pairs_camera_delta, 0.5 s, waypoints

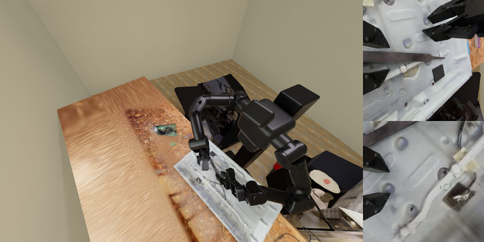R 172 354 1154, 0 63 78, -100 -6 5, 36. L 299 420 1087, -25 -8 97, 94 -27 22, 36. Camera 1139, 0 -62 -78

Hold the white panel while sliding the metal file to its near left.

R: position x=+0 y=+1 z=+2 rotation rx=+0.1 ry=-0.1 rz=+0.0 grip=-1 | L: position x=-2 y=+3 z=+3 rotation rx=+0.0 ry=+0.1 rz=+0.1 grip=-1
